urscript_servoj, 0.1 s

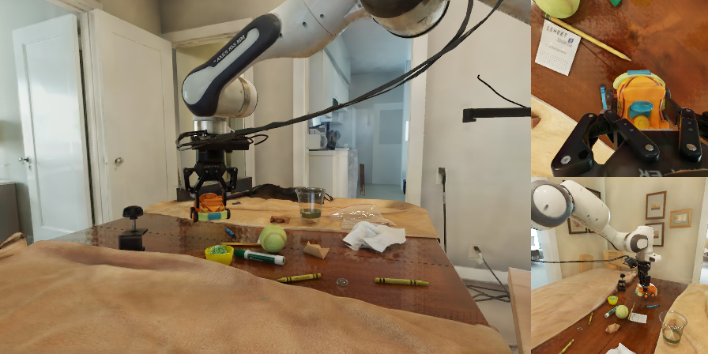R joints 3 51 -5 -69 5 121 30, 765 -3 97, 2 2 -100, 53 85 2, 68. Camera 187 530 250, 59 -80 -11, -80 -59 -2
servoj([0.0452, 0.8967, -0.0830, -1.1973, 0.0792, 2.1106, 0.5217])
rq_move(60)

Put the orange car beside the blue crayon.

servoj([0.0582, 0.9923, -0.0923, -1.0941, 0.0709, 2.0859, 0.5675])
rq_move(175)
